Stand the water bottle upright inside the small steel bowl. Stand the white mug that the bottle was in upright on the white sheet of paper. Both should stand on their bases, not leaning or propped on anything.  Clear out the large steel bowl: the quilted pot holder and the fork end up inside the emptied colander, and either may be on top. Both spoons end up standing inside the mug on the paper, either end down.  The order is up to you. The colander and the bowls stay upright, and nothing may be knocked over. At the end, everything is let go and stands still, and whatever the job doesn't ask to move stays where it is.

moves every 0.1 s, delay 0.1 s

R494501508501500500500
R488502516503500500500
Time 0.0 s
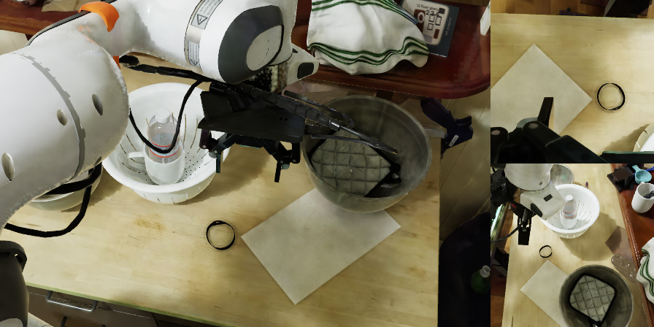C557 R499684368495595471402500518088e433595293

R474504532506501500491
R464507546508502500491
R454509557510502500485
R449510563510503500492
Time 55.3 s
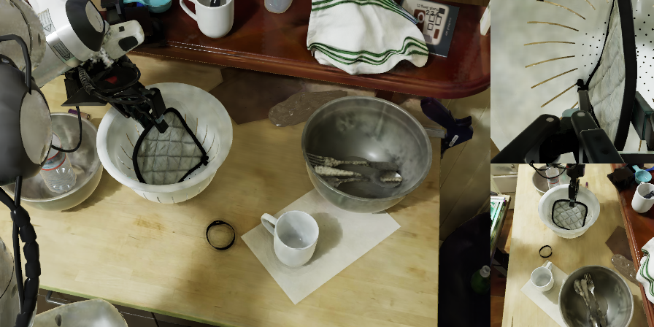C557 R455722419545587477423550539036e425603330

R496492500
R492482503
R491467504
R492456506
R506455503501502500500
R521459499502504501500
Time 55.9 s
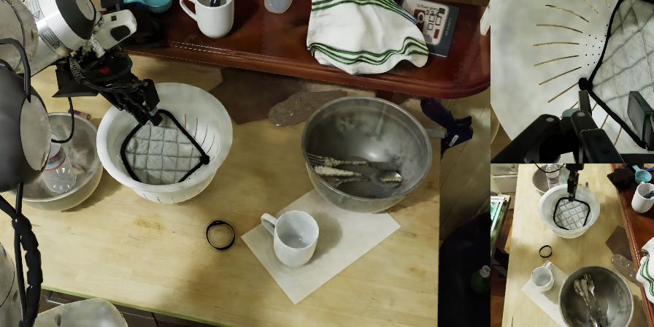C557 R453710419544587477423550541036e427601326

R544475497506510502500
R564489497509516503500
R580499497512522503495
R586507498516526504495
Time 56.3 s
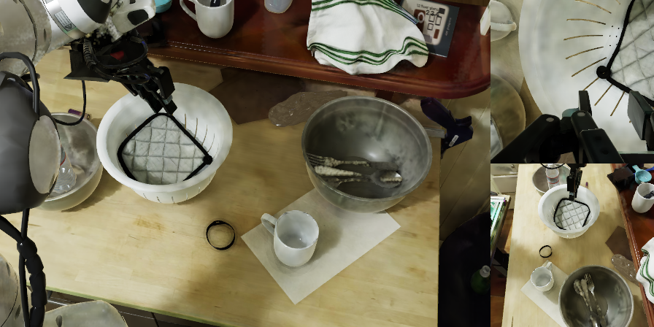C557 R468704418540589477429546553035e431600322

R586511499518528505493
R585511499518529505500
R584510501518529504495
R585510503518529503500
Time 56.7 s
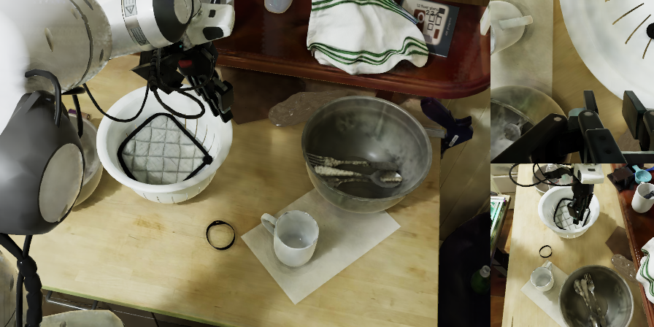C557 R494706415529594482447532578028e437600321

R587510506518529503500
R590510508517529502500
R591512510516528501495
R592513511514527501495
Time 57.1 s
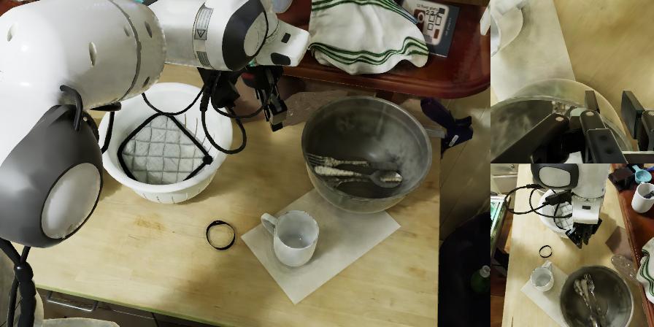C557 R518707412519598492473513595025e443601324

R586521511511522500495
R581528512508517499500
R572539512505510498500
R565546512503505497500
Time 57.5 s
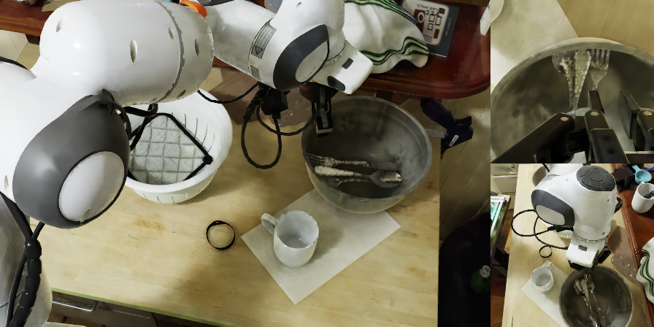C557 R539713411515599499496501600020e448607333

R555549513501501497500
R548548513500499497500
R539539512500498497500
R533531512500497497500
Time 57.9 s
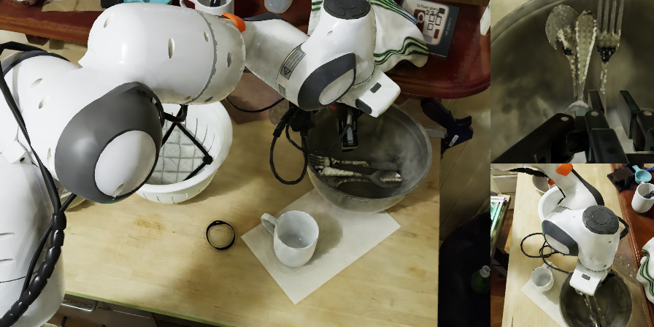C557 R551727412515599499500501600020e454615343

R525519511501497498500
R520511510501497498500
R516506509501496498500
R514504508501496498500
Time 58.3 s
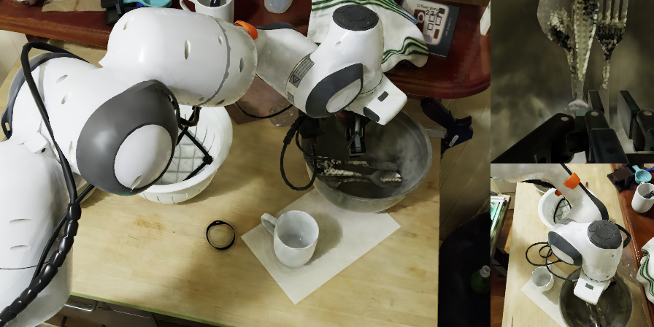C557 R554729412516599499500501600020e456618346

R512505508501497498500
R512506507501497498500
R511506506501497498500
R508506504
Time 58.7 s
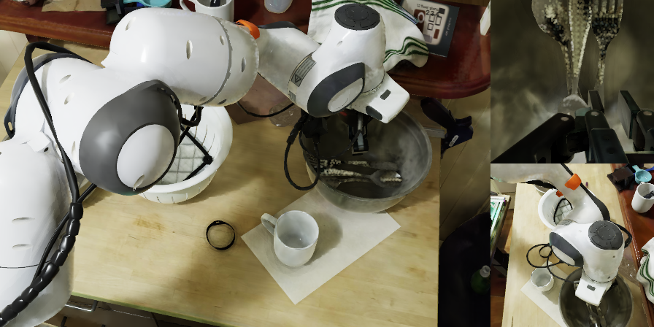C557 R555729414517599500497500600020e457619346

R505504502
R502501501
hold
R499497500
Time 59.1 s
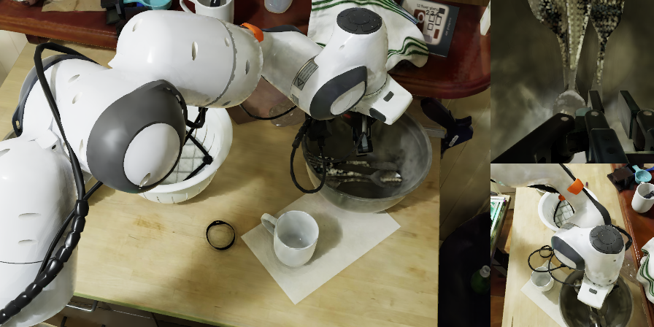C557 R557731414518598500496500600020e458620347

R498497500
R498498499
R498499499
R497499498
R498499498
R498499498
R497499498
R499510499500499501500
R500520500
R502530500500497501500
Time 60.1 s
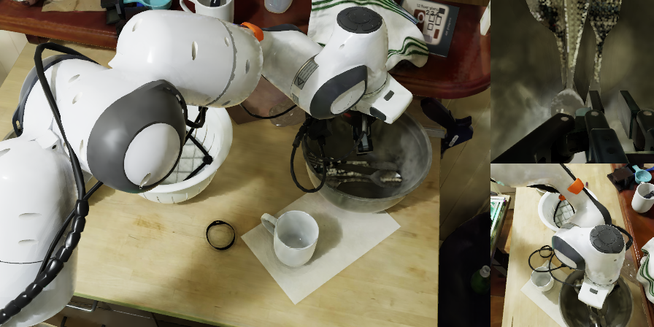C557 R556732415517599501496500600020e459621348

R506536501499496500500
R508535501499497499500
R508531501
R508524503
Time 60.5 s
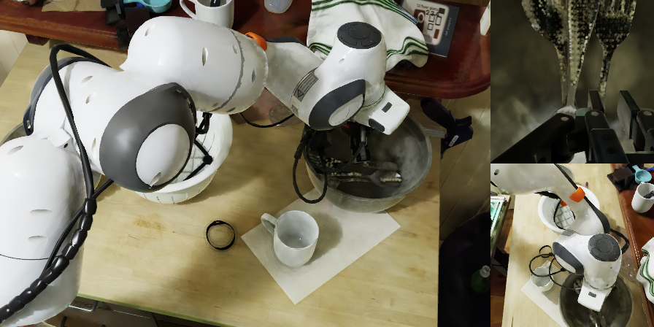C557 R557740414516599501493500600020e460623349

R508519503
R507513504
R507508504
R507506504
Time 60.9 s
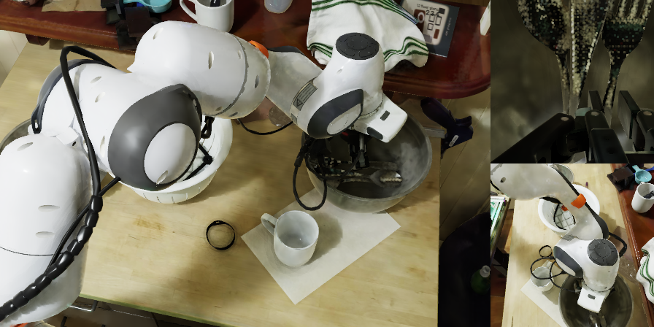C557 R557744414516599501493500600020e461625351

R507505504
R506505504
R506505503
R504504502500500499480
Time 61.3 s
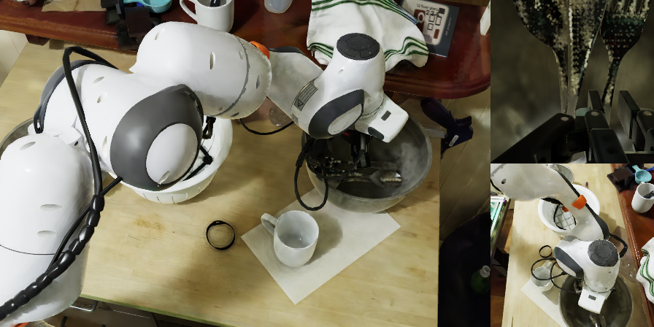C557 R558745415517599501493500600019e462626351

R502503502500500500480
R501501501500500500482
R500500501500500500490
R499500501500500500490
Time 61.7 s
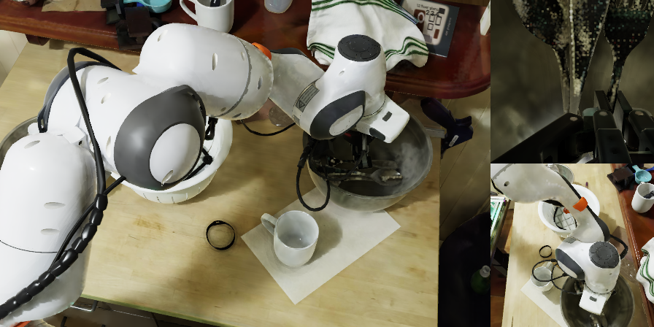C557 R559745415517598501493500600010e462627352

R499500501500500500490
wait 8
R499488500
R499477500
R499456499
R498437496
R496423491
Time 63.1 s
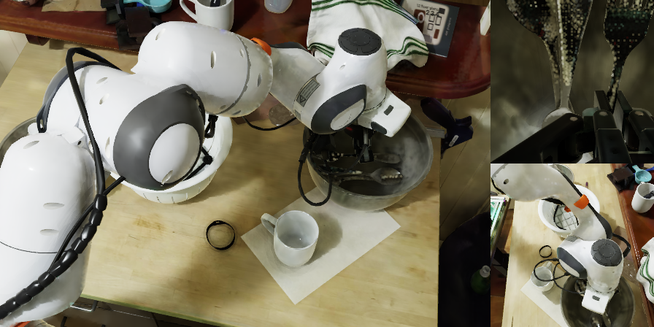C557 R560739418518598503492499600010e461625350

R494416488
R487420485497501502490
R480427484497502502490
R464442484497503503490
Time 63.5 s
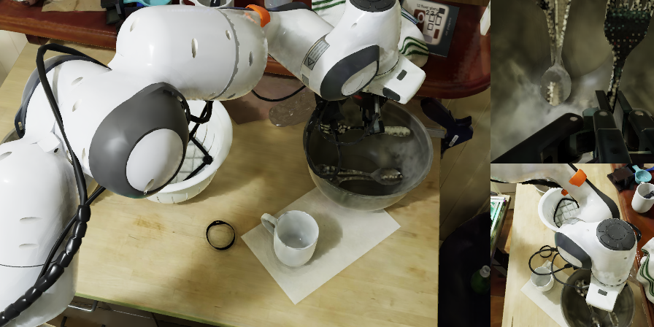C557 R558714419517598504490498599010e457617343

R451454484496503504490
R431469484496504506490
R415481481496504507490
R405488479497504508490
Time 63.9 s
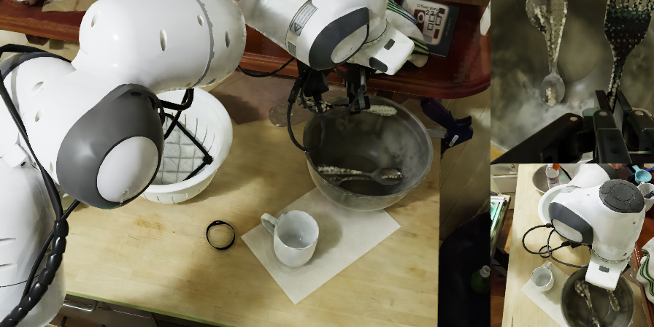C557 R544705421513599503490498599010e452610337

R400490476497503509490
R398490475497503509490
R398490474498503509490
R399489475498503509490
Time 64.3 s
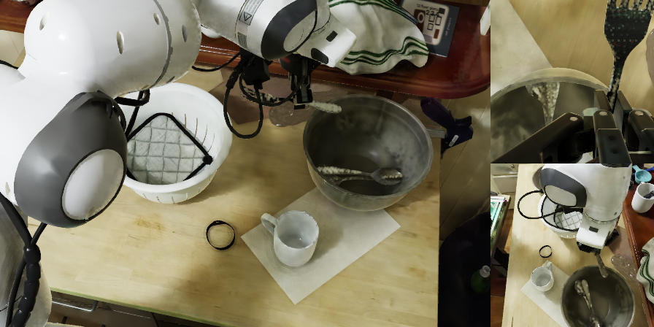C557 R516703421504600501491499600010e445603327

R400490474498503508490
R402490474498503508490
R404491475497503508490
R410495475497503507490
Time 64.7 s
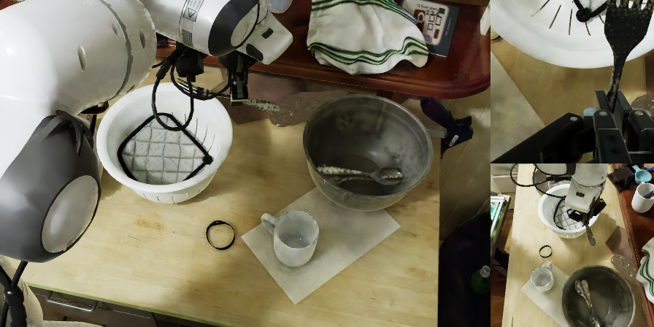C557 R487700420495600501491498600010e440598316

R416499476497503507490
R432512477498504506490
R446523478498504505490
R466539481499504504490
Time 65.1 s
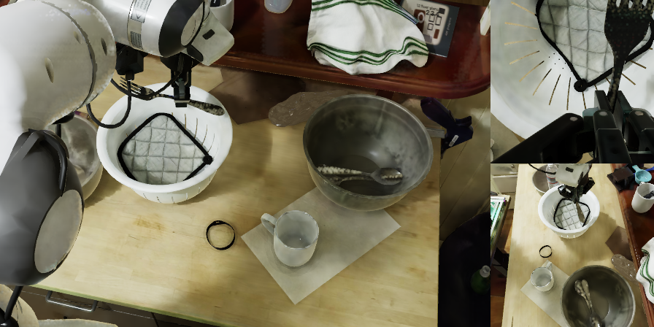C557 R464701418490599499490500600010e438597311

R479551484499504502490
R490560486499504501490
R495566489499504501490
R498562491
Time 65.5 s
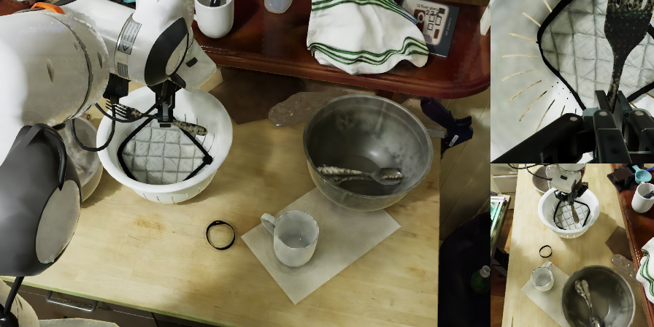C557 R459716416488599500493500600010e437598314

R499556493
R499544493
R499535494
R499526494
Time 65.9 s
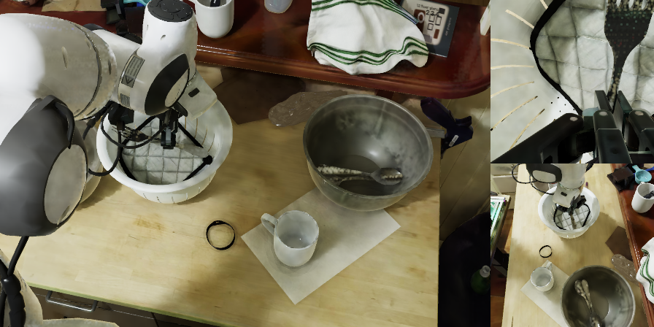C557 R459732416488599499494500600010e437600322

R499521493
R500513493
R500508492
R500504492
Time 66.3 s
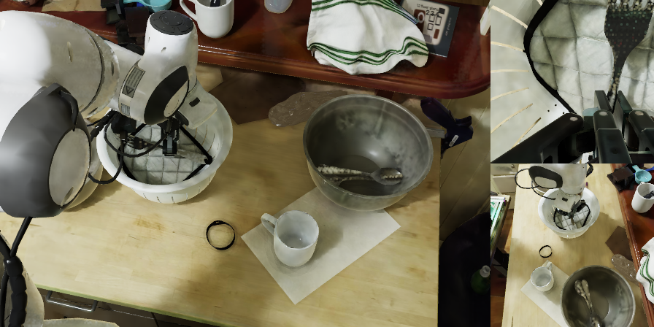C557 R459737416488599499494500600010e436601326

R499502492
R499501492
R499501492
R499501493500500500518
R500500494500500500518
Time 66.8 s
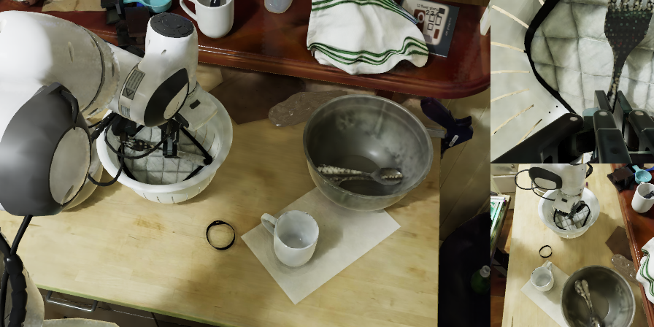C557 R459738415488599499494501600014e436601326

R500498496500500500518
R500497497501500500510
R500496498
R500497498
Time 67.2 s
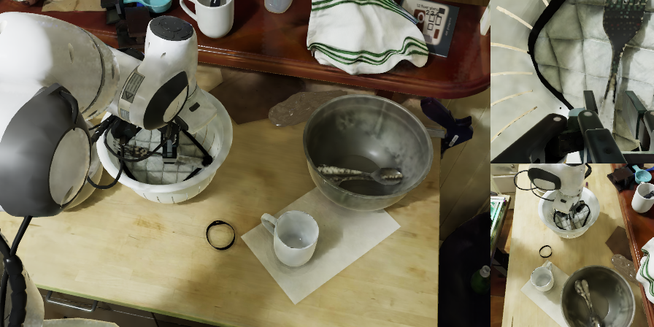C557 R459737415488599499494500600028e436601325

R500498498
hold
hold
hold
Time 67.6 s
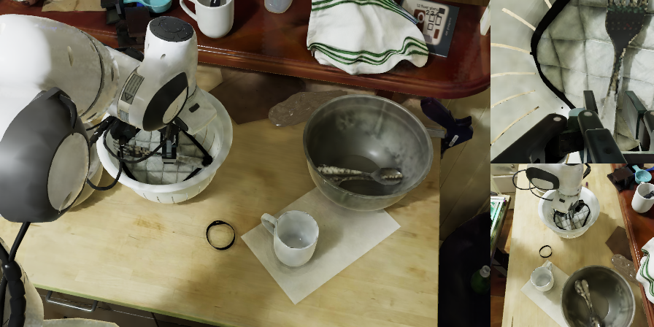C557 R459737414487599500494500600028e436601324

hold
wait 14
R501490501
R501478501
R500454501
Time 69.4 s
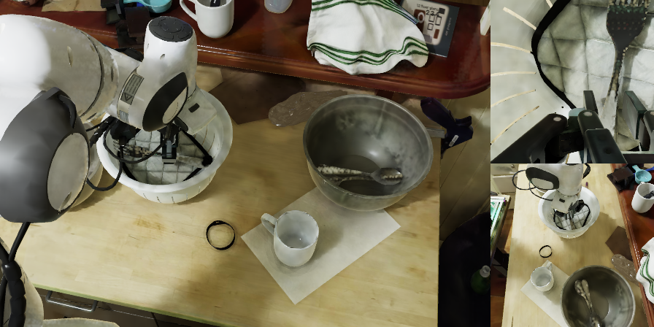C557 R459736414488599500493499600028e436600323

R498432499
R502418497
R508413495499503500500
R528431492498504498500
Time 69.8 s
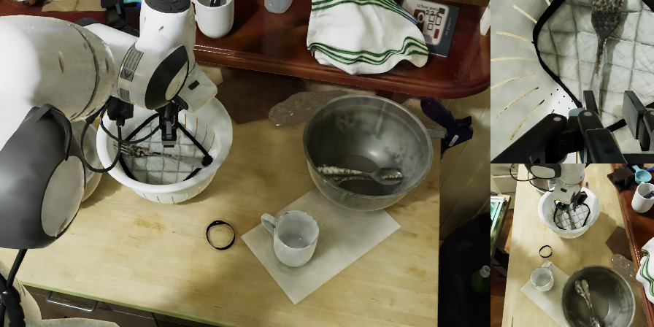C557 R461718416489599500491499600028e437598315

R545451491497504495500
R566475490495505492500
R580492491494505490500
R587501492494505489500
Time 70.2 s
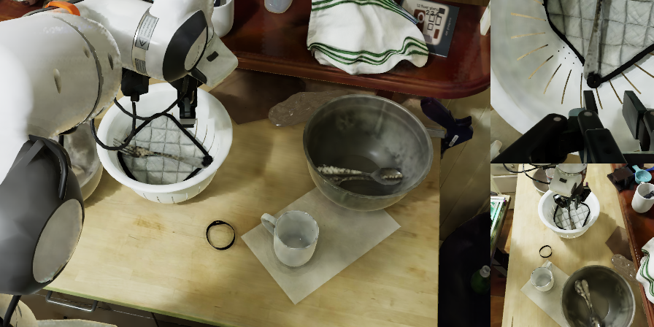C557 R477706414496600500494500600028e439597310

R590506495493504489500
R591507498494503489500
R592507501494502488500
R592507503495501488500
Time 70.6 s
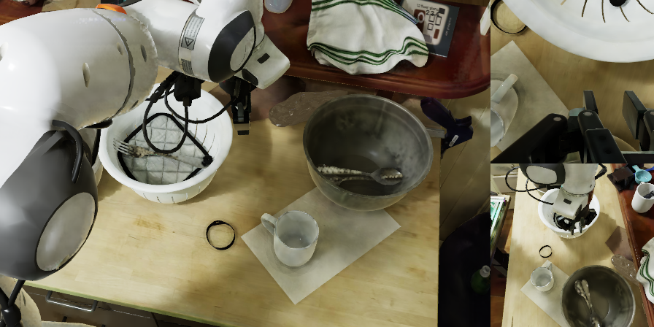C557 R507708410510599494500506600028e443599318

R592508504495501488500
R585515504496501490500
R579521503496501492500
R568532502496500494500
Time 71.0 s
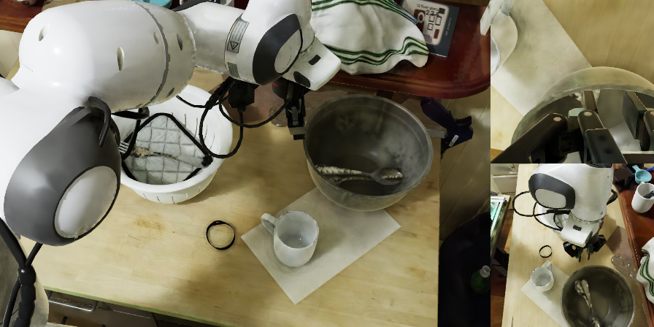C557 R532712409520598491502509600028e447604329

R560539502497500496500
R548543503
R540544504
R529536505
